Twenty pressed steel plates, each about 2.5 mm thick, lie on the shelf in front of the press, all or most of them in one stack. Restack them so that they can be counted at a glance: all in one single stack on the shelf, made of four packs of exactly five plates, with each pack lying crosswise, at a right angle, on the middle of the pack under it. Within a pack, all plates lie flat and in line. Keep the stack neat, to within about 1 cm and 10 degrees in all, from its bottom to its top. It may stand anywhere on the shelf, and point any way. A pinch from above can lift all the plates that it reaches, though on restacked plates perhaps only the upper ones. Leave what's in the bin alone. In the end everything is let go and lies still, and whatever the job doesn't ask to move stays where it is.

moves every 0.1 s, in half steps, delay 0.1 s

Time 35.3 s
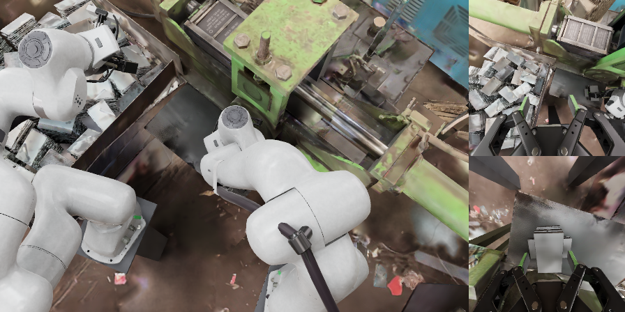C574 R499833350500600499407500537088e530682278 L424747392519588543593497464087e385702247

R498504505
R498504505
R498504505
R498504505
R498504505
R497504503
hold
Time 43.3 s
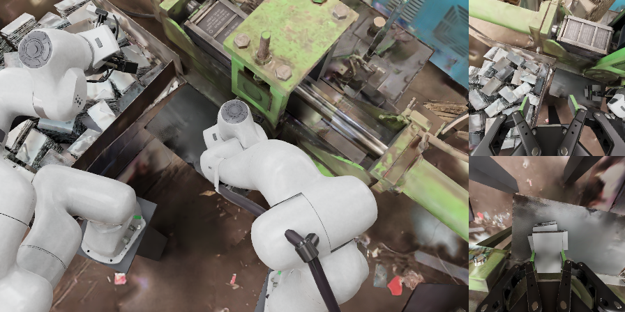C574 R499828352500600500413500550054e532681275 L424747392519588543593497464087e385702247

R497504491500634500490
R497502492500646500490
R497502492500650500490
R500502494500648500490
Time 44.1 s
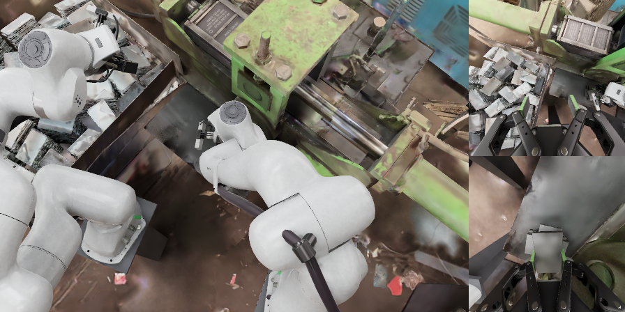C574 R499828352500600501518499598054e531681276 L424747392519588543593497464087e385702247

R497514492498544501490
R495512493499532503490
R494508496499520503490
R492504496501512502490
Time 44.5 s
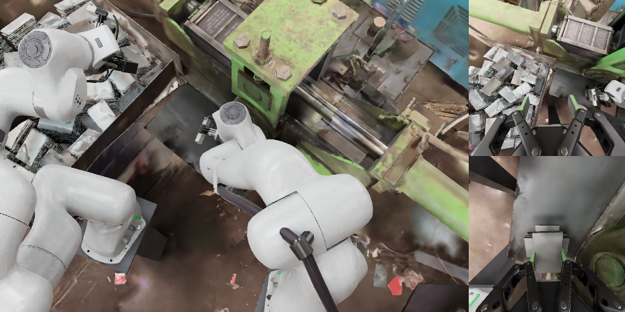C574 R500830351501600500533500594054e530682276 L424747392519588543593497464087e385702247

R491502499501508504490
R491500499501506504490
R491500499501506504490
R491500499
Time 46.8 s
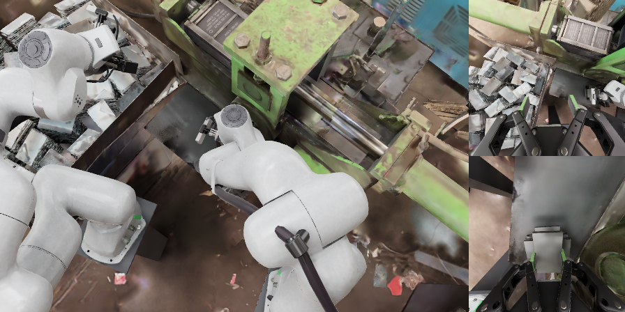C574 R499832351500600500538500592054e528682277 L424747392519588543593497464087e385702247

R496508501
R496504501
R496504501
R496504501
R496504501
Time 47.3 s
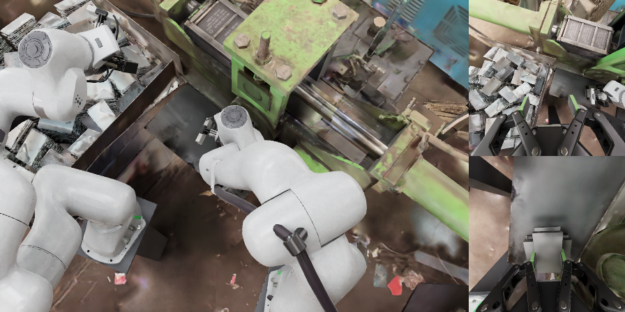C574 R499833351500600500538500592054e528683277 L424747392519588543593497464087e385702247

R499502503
R499502503
R501502502
hold
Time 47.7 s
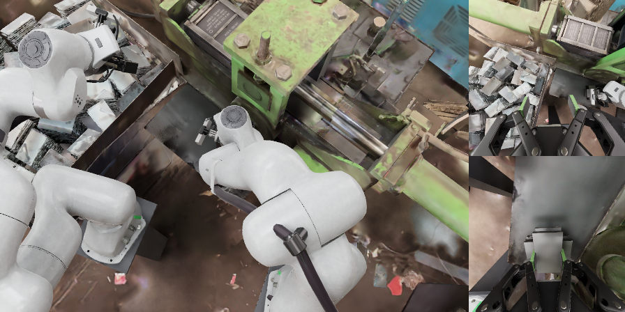C574 R499833350500600500537500593054e528683278 L424747392519588543593497464087e385702247

hold
hold
hold
R501502504500498500534
R501502502500498500534
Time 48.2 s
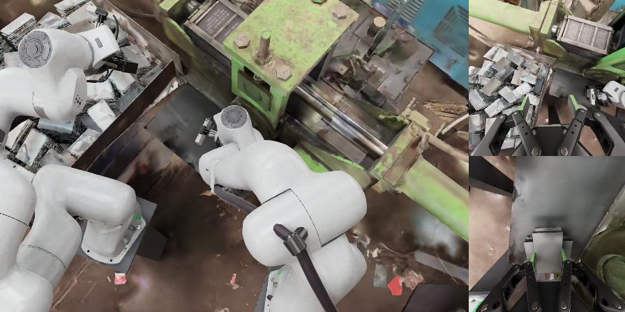C574 R499833350500600500537500593054e528683278 L424747392519588543593497464087e385702247

R501502502499500498534
R503502501499500498527
R505496496497500499514
R505488492
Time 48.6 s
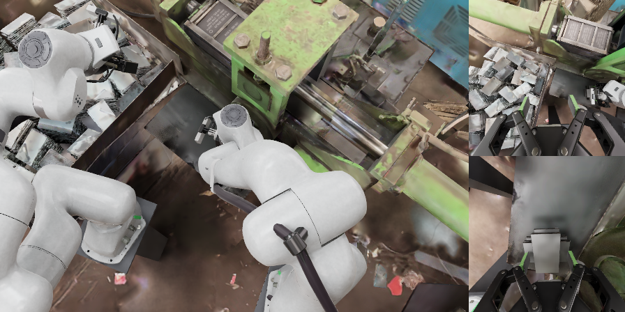C574 R498832352499600501537499593087e528683278 L424747392519588543593497464087e385702247

R505468492
R505450490
R511422477
R517398466
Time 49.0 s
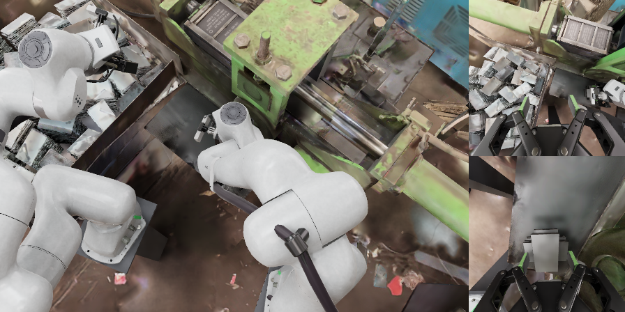C574 R497830352499600500537500593088e529682276 L424747392519588543593497464087e385702247

R530404448
R539420437
R544446428
R542466429
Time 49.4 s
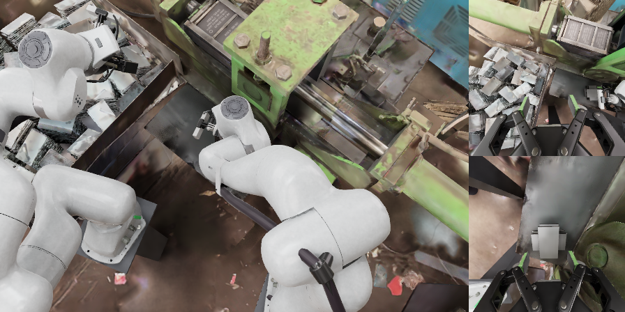C574 R498818350498600500536501593088e536678268 L424747392519588543593497464087e385702247

R536478440500502494500
R532484448500502494500
R530486455500502494500
R529486457
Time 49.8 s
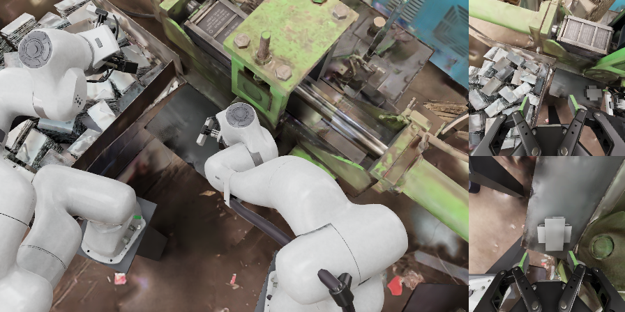C574 R501815344498600500536501593088e541676262 L424747392519588543593497464087e385702247

R528486460
R528484460
R527484458
R526484461
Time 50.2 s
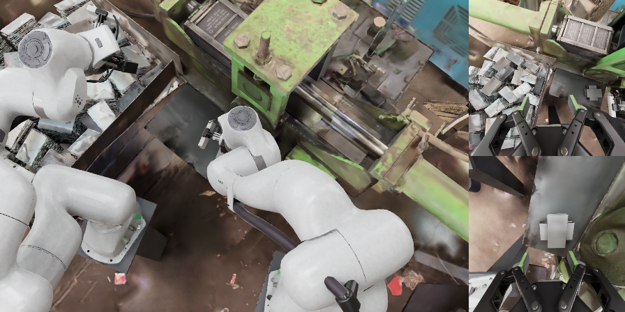C574 R502815341498600500536501593088e543676259 L424747392519588543593497464087e385702247

R524486466
R521488471
R518490474
R519492476
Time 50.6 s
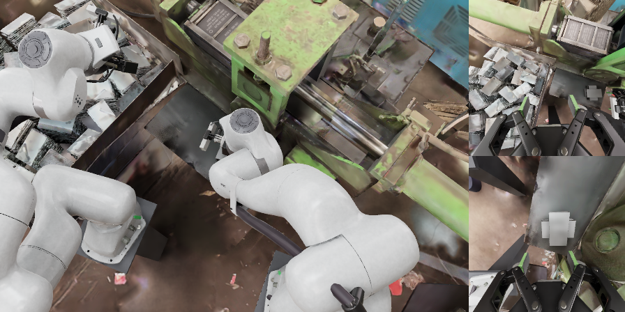C574 R503814339498600500536501593088e545675257 L424747392519588543593497464087e385702247

R514492480
R510494486
R505496492
hold
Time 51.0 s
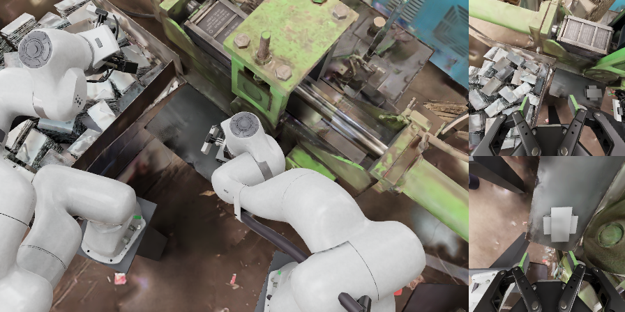C574 R505813337500600500536500593088e547675254 L424747392519588543593497464087e385702247

hold
R500502504
R500502504
R500502504
R500502504
R500502504
R500502504
R500502504
R500502504
R500502504
R500502504
R500502504
R500504504
R500504504
R499504503
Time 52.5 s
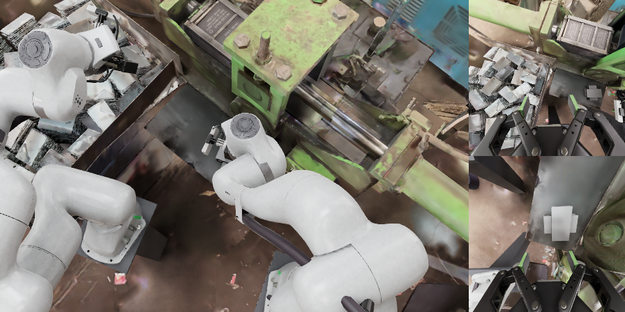C574 R505813336500600500537500593088e548675254 L424747392519588543593497464087e385702247

hold
hold
hold
hold
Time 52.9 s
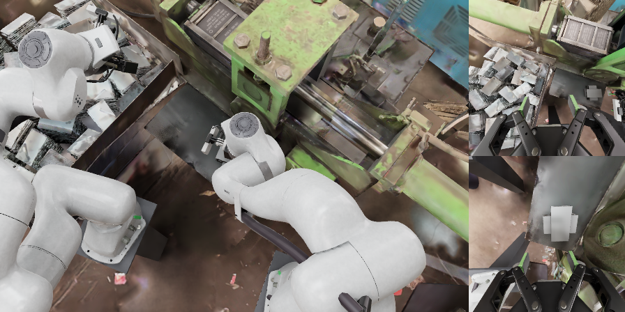C574 R505813337501600500537500593088e547675255 L424747392519588543593497464087e385702247

done
